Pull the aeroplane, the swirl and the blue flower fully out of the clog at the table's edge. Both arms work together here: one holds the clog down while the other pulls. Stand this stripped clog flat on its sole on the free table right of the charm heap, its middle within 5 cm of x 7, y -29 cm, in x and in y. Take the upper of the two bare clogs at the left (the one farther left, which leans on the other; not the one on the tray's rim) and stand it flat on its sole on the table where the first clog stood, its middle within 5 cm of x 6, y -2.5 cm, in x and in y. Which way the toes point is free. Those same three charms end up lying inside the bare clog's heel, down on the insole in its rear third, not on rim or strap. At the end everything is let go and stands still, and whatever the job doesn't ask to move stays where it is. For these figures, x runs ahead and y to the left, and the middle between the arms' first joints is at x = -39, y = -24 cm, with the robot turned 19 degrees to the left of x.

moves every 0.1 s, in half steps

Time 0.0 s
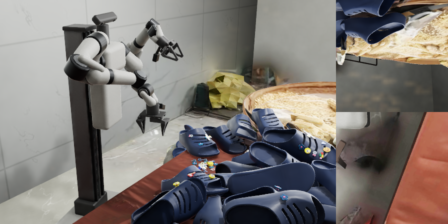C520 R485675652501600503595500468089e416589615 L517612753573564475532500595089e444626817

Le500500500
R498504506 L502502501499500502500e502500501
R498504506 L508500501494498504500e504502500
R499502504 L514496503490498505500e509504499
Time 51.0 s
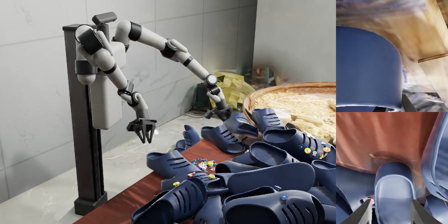C520 R479677634516579441577527558029e428568628 L584702750536593489466524591010e502601771

L499450536502506501491
L489444530
L479444522501504498492
L464434512500502496491
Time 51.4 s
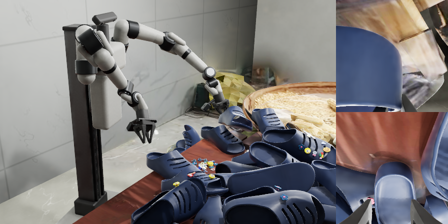C520 R479677634516579441577527558029e428568628 L579693753534593487471523593010e499592778

L460422509499500491492
L453422500502498490492
L449430494504494489492
L437450479511482493492
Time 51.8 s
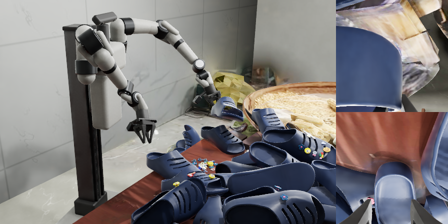C520 R479677634516579441577527558029e428568628 L569682751539591487473525593010e491579786

L433462469517472494492
L430474459517470494492
L426482451517472495492
L427488456518472496492
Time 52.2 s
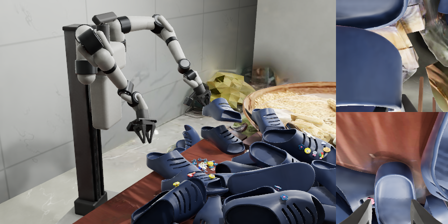C520 R479677634516579441577527558029e428568628 L553677743544589508453515587010e487572786

L425490449518472496492
L423492444517474495492
L422492445518474498492
L419494449518474498492
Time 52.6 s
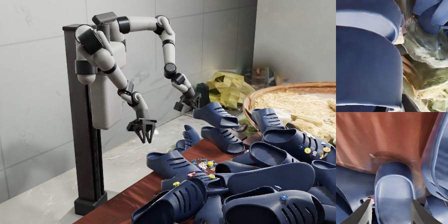C520 R479677634516579441577527558029e428568628 L538676733543586527437508577010e492573776

L420494447518474496492
L418496444518476498492
L416498443519476501492
L416504445520472499492
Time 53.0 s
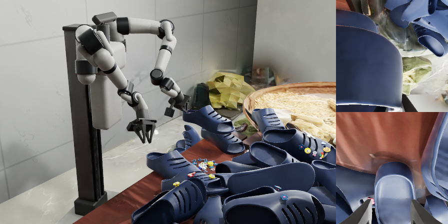C520 R479677634516579441577527558029e428568628 L524675725539581543425501566010e498576760

L422508441518472496492
L438528449511482498492
L450544458504492501492
L468556477
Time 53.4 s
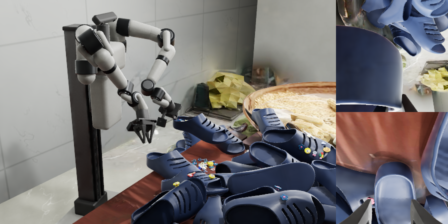C520 R479677634516579441577527558029e428568628 L511681716532577555416496554010e499584739

L484554481
L493546485
L489536494
L495520502
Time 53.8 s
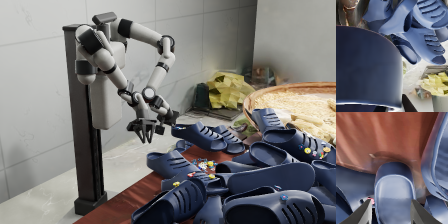C520 R479677634516579441577527558029e428568628 L509690713532578555416496554009e499592733

L499506502
L501498503
L503496503
L503496503
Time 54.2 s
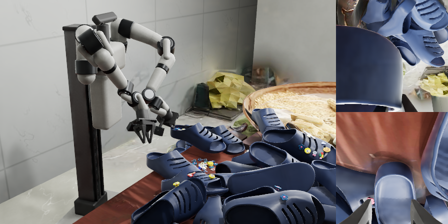C520 R479677634516579441577527558029e428568628 L508691713531578555416496554009e499593732

L503496503
L503496503
L503496503
L503496503
L503496503
L504498501
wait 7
L504520501501502498492
L509540503500504496492
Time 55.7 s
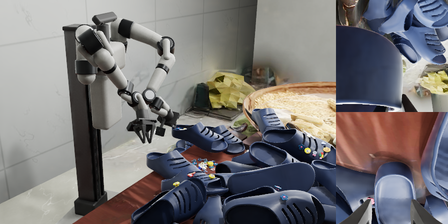C520 R479677634516579441577527558029e428568628 L510692713533576555416498554009e499594732

L508548503497506497492
L504542500
L506532496
L512528492
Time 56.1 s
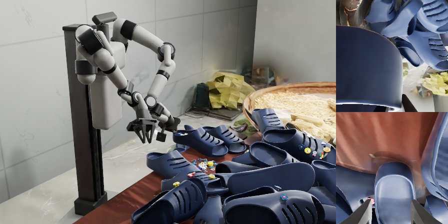C520 R479677634516579441577527558029e428568628 L511699714535576555416499554009e499600732

L508524490
L508524490
L503516492e494502487
L498508495e496498488
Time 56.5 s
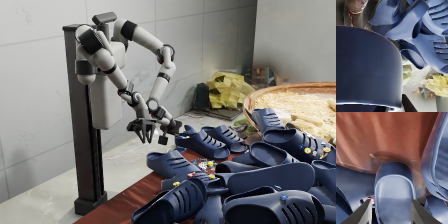C520 R479677634516579441577527558029e428568628 L513703714535576555416499555009e498602731

L493502495499502502516
L498502495499502502516
L500502496499502502514
L497504497
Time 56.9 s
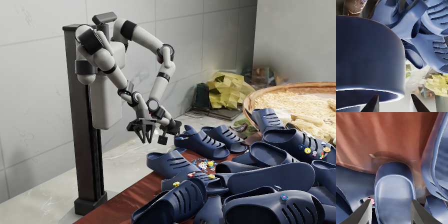C520 R479677634516579441577527558029e428568628 L513702713535576555417499555023e498602730

L496504499
L496504499
L496504499
L494504498
L494504498
L496504499
L496504499
L494506498
L494506500
L494506500
L496504499
L496504500
L494506500
L494506500
L494506500
L494504500
L496504499
L496504499
L496504500
L496504500
L496504499
L497502501
L497502501
L496504500
L496504500
L497504501
hold
L497502501
L488482485
L478464473
L478444466498504499500
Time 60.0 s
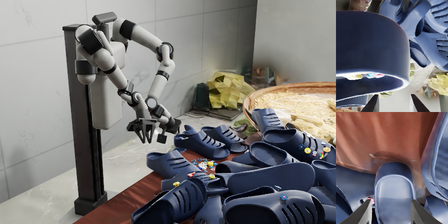C520 R479677634516579441577527558029e428568628 L512698710538576553418500557023e497598728

L478434473499504502500
L493426491499508502500
L504420501499512502500
L507432509499508502500e480410508
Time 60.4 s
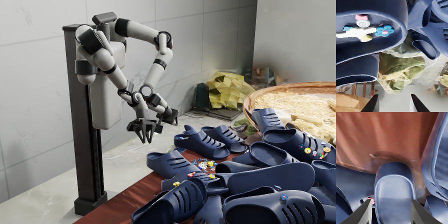C520 R479677634516579441577527558029e428568628 L510685707541576550423501563023e496586728

L508442512500506500500e475422504
L507468498498506499500
L503490499
hold
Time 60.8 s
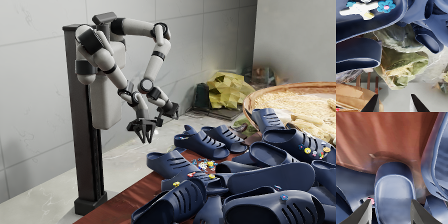C520 R479677634516579441577527558029e428568628 L511678708543576549424501565023e492576728

hold
hold
hold
hold
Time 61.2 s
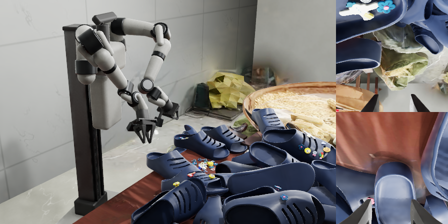C520 R479677634516579441577527558029e428568628 L511678708542576549424500565023e492576728

hold
hold
hold
hold
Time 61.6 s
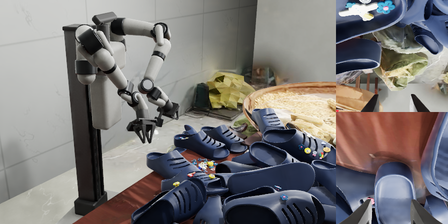C520 R479677634516579441577527558029e428568628 L511678708542576549424500565023e492576728

hold
hold
hold
hold
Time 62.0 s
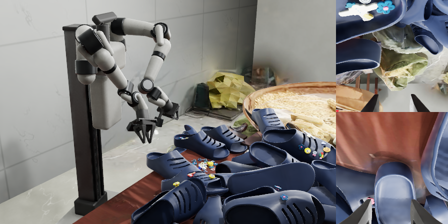C520 R479677634516579441577527558029e428568628 L511678708542576549424500565023e492576728

hold
hold
hold
hold
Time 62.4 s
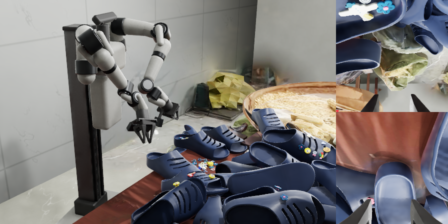C520 R479677634516579441577527558029e428568628 L511678708542576549424500565023e492576728

done
